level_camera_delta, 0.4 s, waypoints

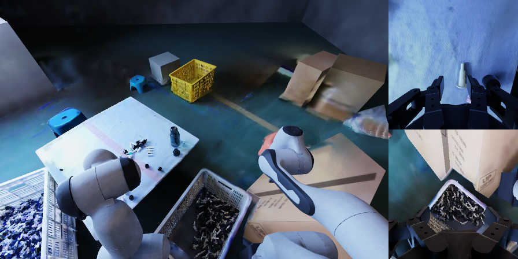R 371 803 422, 3 100 0, 7 0 -100, 85. L -460 1055 463, -1 100 2, 84 2 -54, 36. Camera 1114, -1 74 67, 100 1 0

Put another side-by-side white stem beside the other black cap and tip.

R500500500500500500501 L569489649498460499533
